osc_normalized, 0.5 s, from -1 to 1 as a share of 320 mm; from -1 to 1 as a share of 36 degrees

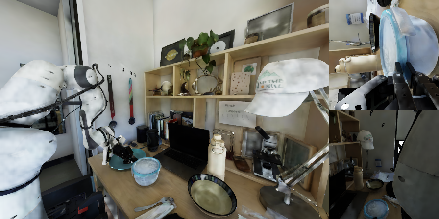R 418 101 83, 38 -89 -24, -8 23 -97, 12. Camera 165 -481 483, 65 75 -13, 76 -65 0

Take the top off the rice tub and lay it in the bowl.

[0.002, -0.002, 0.001, 0.000, 0.000, 0.000, 0.99]
